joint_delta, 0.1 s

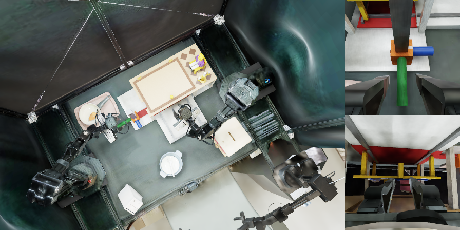R joints 19 16 34 -66 76 140, 77 -121 102, 89 15 -44, -17 99 -1, 28. L joints 43 -10 58 -78 28 109, 148 169 87, 1 -71 -70, -100 -2 0, 35. Camera -109 9 1459, 12 -7 -99, -48 -88 0

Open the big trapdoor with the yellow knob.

R528376558475438425500 L500500500500500500501
